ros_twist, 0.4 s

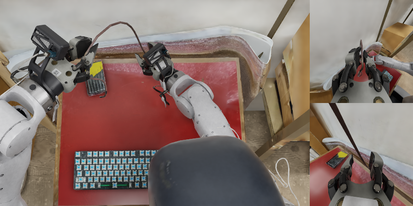R 643 39 143, 81 57 -14, 57 -82 0, 48. L 472 156 537, 70 -70 -17, -71 -71 0, 4. Camera 79 66 1284, 32 -4 -95, -12 -99 0

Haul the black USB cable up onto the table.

right_twist: {linear: {x: 0.000, y: 0.000, z: 0.000}, angular: {x: 0.00, y: 0.00, z: 0.00}}
right_gripper: {position: 0.046}
left_twist: {linear: {x: 0.000, y: 0.000, z: 0.000}, angular: {x: 0.00, y: 0.00, z: 0.00}}
left_gripper: {position: 0.000}
